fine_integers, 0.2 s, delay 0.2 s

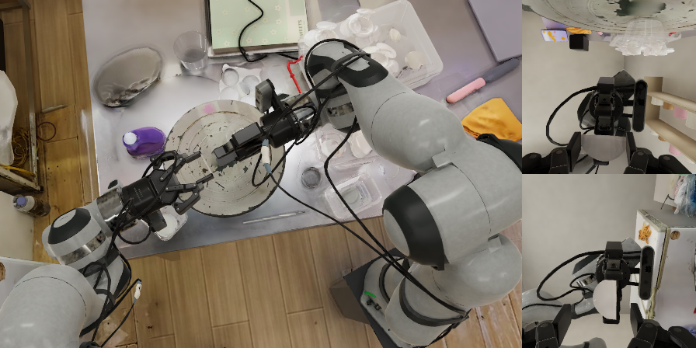R 426 -56 288, 0 100 1, 0 1 -100, 66. L 430 -19 276, 0 -100 1, 100 0 -3, 53. Camera 143 -4 1302, 20 -11 -97, -47 -88 0
42600,-5552,28789,-15593,4,-36,6599,42962,-1861,27574,11815,12231,-12373,5289

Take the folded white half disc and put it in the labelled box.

42997,-3695,28349,-15721,7,2,6643,42867,-1861,27768,11855,12269,-12323,5233
